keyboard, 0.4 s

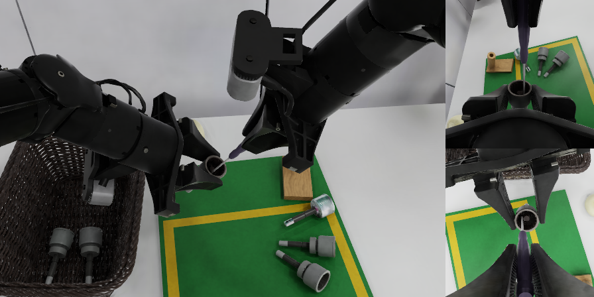R 34 333 351, -52 83 19, 10 -17 98, 10. L -18 410 374, 66 70 27, 8 30 -95, 30. Camera 583, 0 71 71, 100 0 0

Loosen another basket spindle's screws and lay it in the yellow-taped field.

R> d41 r28 s11 k1 q2 j6 x10 L> d8 f1 s3 i1 e3 j2 x30
